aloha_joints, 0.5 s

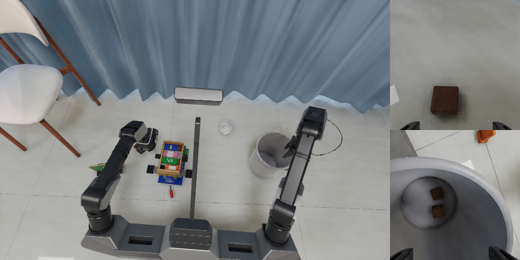R joints -32 126 -95 41 28 83, 336 -491 286, -9 26 -96, -90 39 19, 65. L joints -8 157 -94 -29 37 -58, 423 345 67, 34 49 -80, 85 -53 3, 64. Camera -122 -13 1284, 49 1 -87, 6 -100 2
[-0.141, 2.742, -1.641, -0.498, 0.638, -1.005, 0.68, -0.551, 2.197, -1.653, 0.721, 0.491, 1.449, 0.69]

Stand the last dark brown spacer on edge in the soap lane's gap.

[-0.139, 2.783, -1.632, -0.575, 0.688, -0.965, 0.69, -0.551, 2.197, -1.653, 0.721, 0.491, 1.449, 0.69]
